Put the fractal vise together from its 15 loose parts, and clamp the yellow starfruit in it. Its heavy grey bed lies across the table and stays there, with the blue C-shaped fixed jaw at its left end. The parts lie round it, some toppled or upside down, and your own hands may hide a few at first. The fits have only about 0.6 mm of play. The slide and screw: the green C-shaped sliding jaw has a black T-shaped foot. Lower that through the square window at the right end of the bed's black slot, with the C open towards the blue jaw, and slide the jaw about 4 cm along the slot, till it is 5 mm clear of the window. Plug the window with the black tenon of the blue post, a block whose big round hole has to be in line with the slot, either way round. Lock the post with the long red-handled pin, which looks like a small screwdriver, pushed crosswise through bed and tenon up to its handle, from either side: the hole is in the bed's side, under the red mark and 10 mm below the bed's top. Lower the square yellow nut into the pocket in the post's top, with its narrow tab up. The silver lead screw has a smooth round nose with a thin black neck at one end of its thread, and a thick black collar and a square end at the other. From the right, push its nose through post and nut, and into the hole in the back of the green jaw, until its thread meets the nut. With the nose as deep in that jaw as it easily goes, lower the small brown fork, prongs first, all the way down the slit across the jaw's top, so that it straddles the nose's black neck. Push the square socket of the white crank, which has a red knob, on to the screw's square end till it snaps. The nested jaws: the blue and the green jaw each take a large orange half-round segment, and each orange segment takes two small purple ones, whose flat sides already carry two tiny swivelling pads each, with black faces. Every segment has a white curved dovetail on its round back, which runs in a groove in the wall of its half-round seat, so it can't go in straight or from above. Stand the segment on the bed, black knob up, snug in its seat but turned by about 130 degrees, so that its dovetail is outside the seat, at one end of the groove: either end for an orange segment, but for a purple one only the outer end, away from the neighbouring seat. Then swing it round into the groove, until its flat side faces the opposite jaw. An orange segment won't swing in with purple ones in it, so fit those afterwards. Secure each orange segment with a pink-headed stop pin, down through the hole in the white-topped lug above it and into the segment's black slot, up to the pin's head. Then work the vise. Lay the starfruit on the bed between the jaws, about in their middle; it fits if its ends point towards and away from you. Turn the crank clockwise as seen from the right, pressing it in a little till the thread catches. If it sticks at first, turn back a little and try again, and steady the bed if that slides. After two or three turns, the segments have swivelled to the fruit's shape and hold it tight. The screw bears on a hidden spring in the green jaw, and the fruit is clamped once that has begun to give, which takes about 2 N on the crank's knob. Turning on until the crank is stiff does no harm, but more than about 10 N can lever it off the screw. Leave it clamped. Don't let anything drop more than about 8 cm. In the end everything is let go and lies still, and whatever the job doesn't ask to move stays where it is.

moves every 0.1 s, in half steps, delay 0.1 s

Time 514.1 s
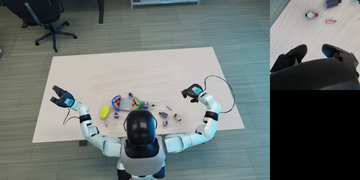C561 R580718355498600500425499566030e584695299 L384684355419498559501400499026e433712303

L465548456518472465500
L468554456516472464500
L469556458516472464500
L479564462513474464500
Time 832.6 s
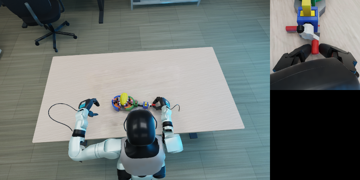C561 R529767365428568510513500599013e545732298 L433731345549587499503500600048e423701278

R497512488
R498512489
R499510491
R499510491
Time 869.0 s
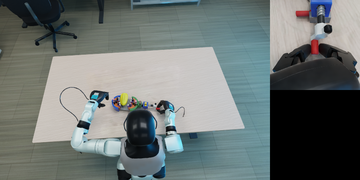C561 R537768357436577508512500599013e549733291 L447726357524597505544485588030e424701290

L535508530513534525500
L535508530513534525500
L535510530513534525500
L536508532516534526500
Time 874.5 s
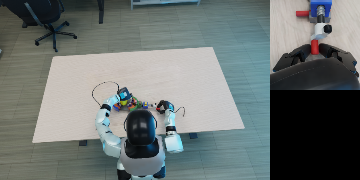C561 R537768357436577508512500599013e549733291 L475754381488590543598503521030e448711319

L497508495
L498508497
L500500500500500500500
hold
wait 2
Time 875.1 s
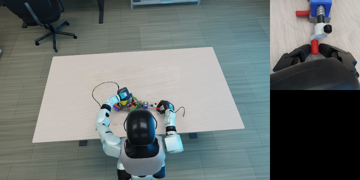C561 R537768357436577508512500599013e549733291 L475755381488590543598503521030e449711319

L500500500500500500478
L500500500500500500478
L497502499498500501485
L497502499498500501493
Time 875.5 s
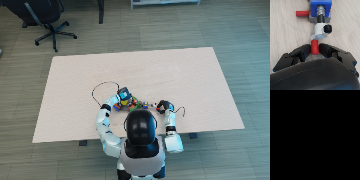C561 R537768357436577508512500599013e549733291 L475754381488589543598502521015e449711319

hold
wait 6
L501498497
L500498493
L504496488
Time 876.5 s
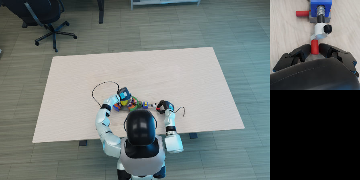C561 R537768357436577508512500599013e549733291 L475754381488590543598503521013e448711319

L507498484
L506498487
L508498486
L507500484
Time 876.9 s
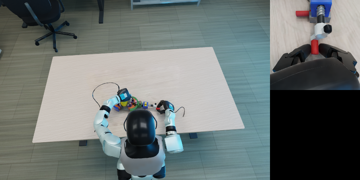C561 R537768357436577508512500599013e549733291 L475754379486589544598504521012e446711317

L508500486
L507500484
L507500481
L507500484
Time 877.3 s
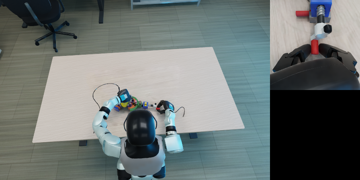C561 R537768357436577508512500599013e549733291 L475754377487589544598504521010e444712316

L508500486
L507502484
L505502481498500497506
L505502481
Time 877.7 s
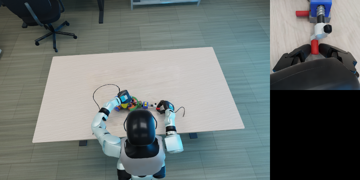C561 R537768357436577508512500599013e549733291 L476754375486589544598504522009e443713314

L504502483
L505502485
L504504488
L504504491
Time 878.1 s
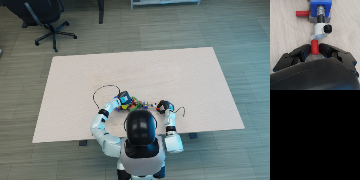C561 R537768357436577508512500599013e549733291 L476753373486589544598504522008e441713313

L503504493
L503504493
L503504493
L503504493
L503504493
L503504493
L503500493498500497490
L503496493
L502494492
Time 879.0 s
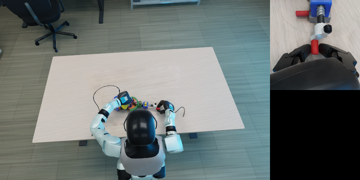C561 R537768357436577508512500599013e549733291 L476753373486589544598504522008e441713312

L504494491
L504494491
L504492491
L503494493
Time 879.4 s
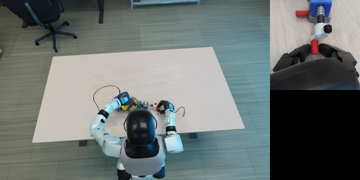C561 R537768357436577508512500599013e549733291 L476753371486589543598505521007e440713312

L502494496
L502494499
L503494501
L503494501
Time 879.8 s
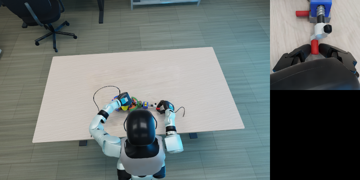C561 R537768357436577508512500599013e549733291 L476753371486589543598505521006e440713311

L503494501
L503494501
L501496502
L501496502
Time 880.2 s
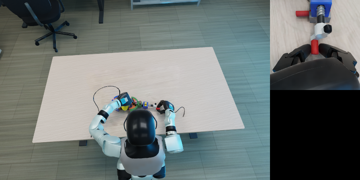C561 R537768357436577508512500599013e549733291 L476753370487590542598504521006e440713311

L501496502
L501496502
L499496503
L499496503
L499498503
L499498503
hold
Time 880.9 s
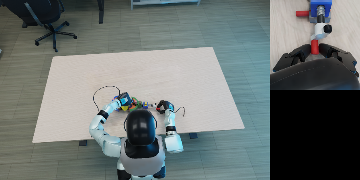C561 R537768357436577508512500599013e549733291 L476753370488590542598504521005e440713311

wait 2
L500498500
L500500496
L500500493
L500502493
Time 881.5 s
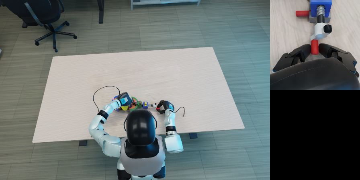C561 R537768357436577508512500599013e549733291 L476753370488589543598503521005e440713311

L500502496498500501518
L501502497498500501518
L500502496498500501513
L501502497498500501509
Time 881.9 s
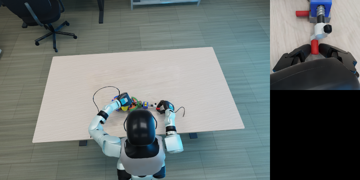C561 R537768357436577508512500599013e549733291 L476753370488589543598503521009e439714310

L501502497500500500507
L499504498498500501506
L499502498500500500505
L500500500500500500505
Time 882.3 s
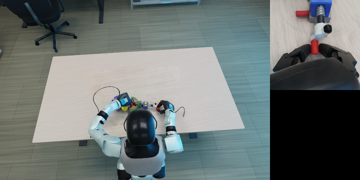C561 R537768357436577508512500599013e549733291 L476753369487590543598504521012e439713310

L500500500500500500505
L500500500500500500505
L500500500500500500505
L500500500500500500505
L500494500500500500505
L500490500500500500505
L500474500
L501460502
L503454501
L503456501
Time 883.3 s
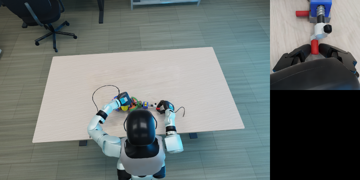C561 R537768357436577508512500599013e549733291 L476749369487590542598504522013e438712310

L503466501
L503474501
L503484501
L501490502
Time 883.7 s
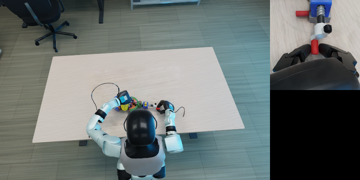C561 R537768357436577508512500599013e549733291 L476744369487590542598504521013e437710310

L499492503
L499494503
L499494503
L502494503
L501496502
hold
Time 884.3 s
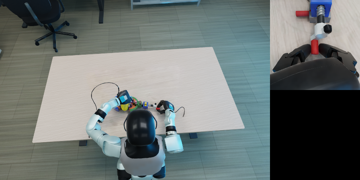C561 R537768357436577508512500599013e549733291 L476743369487590543598504521013e437710310

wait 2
L499504503
L499510503
L499516503
L500518504
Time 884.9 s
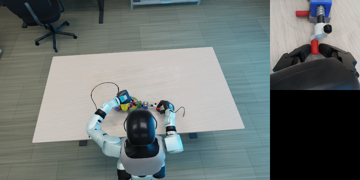C561 R537768357436577508512500599013e549733291 L476743370488590542598503522013e437710310

L498518504
L498520504
L498520504499500503500
L499520503
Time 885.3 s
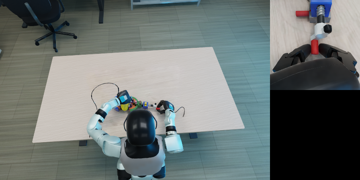C561 R537768357436577508512500599013e549733291 L476746370488590542598503521013e438711311

L499518503
L500518504
L500516504
L499518503
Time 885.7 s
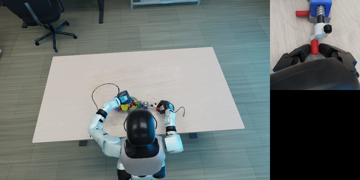C561 R537768357436577508512500599013e549733291 L476748371488590542598503522013e439711311

L498518504498502501500
L499516503
L498516501
L502514499
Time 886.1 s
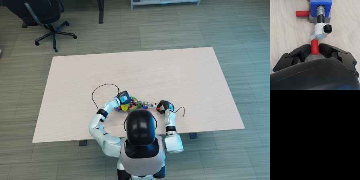C561 R537768357436577508512500599013e549733291 L476751371488590541598503522013e440712312

L502516499
L502516499
L502518499
L501518497
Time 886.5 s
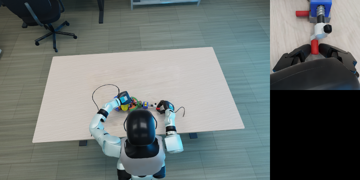C561 R537768357436577508512500599013e549733291 L476752372488590541598503521013e440712312

L500520496
L500520496
L501518497
L500518496
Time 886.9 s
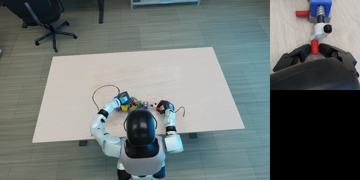C561 R537768357436577508512500599013e549733291 L476754372488590542598503522013e441713312

L500518493
L500516493
L500514493
L500514493
